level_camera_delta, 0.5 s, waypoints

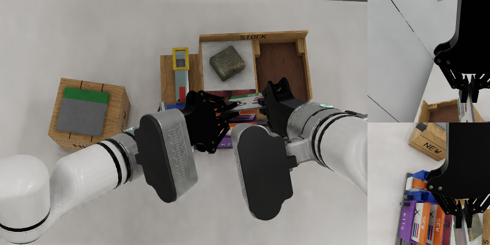R 117 647 214, -19 86 47, -20 -50 84, 6. L 67 668 214, 73 49 47, 21 50 -84, 6. Camera 905, 0 96 28, 100 0 0

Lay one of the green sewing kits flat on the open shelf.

R500500501500500500494 L501501499500500500512
